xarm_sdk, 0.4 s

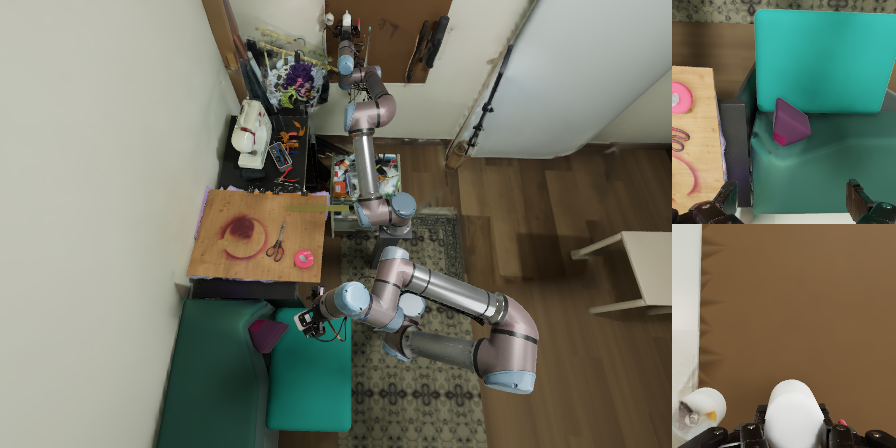R 262 -1180 349, -1 -100 0, -100 1 0, 42. L 374 281 405, 44 4 -90, -3 100 3, 87. Camera 284 394 1450, 1 -38 -93, -100 -2 0
right.set_servo_cartesian([262.4, -1180.2, 349.5, -115.7, -89.9, -154.6])
right.set_gripper_position(404)
left.set_servo_cartesian([374.2, 281.3, 404.5, 178.1, 25.9, -179.3])
left.set_gripper_position(846)

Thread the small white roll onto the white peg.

right.set_servo_cartesian([262.1, -1195.4, 349.5, -121.5, -89.9, -148.9])
right.set_gripper_position(16)
left.set_servo_cartesian([374.1, 281.4, 404.6, 178.1, 26.0, -179.4])
left.set_gripper_position(850)
